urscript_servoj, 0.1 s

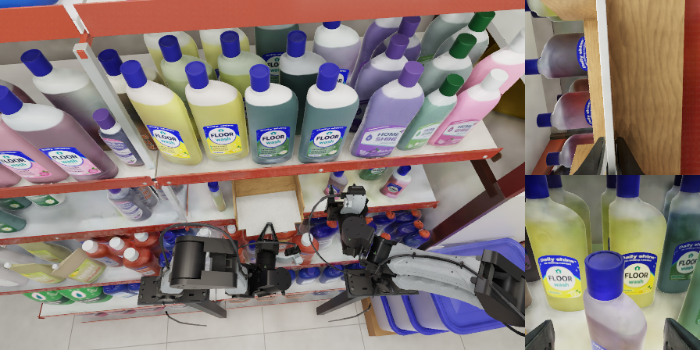R joints 58 49 5 31 59 10, 240 -199 160, 99 -3 -11, -3 -100 2, 65. L joints -92 114 28 56 -82 62, 158 19 76, 99 -15 -7, -6 4 -100, 7. Camera -136 41 959, 48 -1 -88, -3 -100 -1
servoj([1.0071, 0.8472, 0.0914, 0.5373, 1.0277, 0.1678]) # right
rq_move(85) # right
servoj([-1.6019, 1.9820, 0.4824, 0.9793, -1.4315, 1.0825]) # left
rq_move(237) # left

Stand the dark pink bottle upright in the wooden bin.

servoj([-1.6062, 1.9587, 0.4778, 0.9725, -1.4166, 1.0844]) # left
rq_move(255) # left
